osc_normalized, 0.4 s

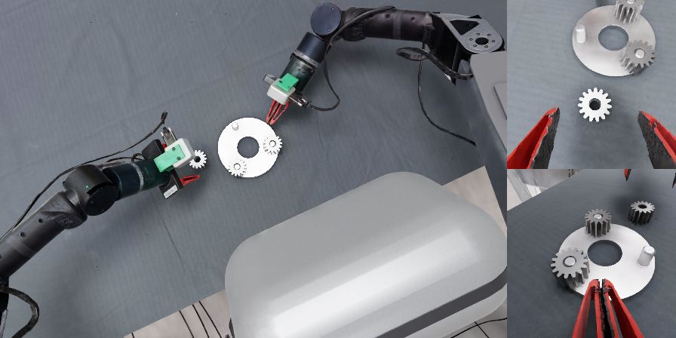R 380 -89 44, -45 78 -44, 87 48 -3, 0. L 372 115 70, 3 -64 -76, -100 -5 -1, 67. Camera 201 46 900, 12 -6 -99, -44 -90 0

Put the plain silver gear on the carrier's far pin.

[-0.006, -0.003, -0.008, 0.000, 0.000, 0.000, 1.00, 0.002, -0.092, -0.118, 0.000, 0.000, 0.000, -0.37]
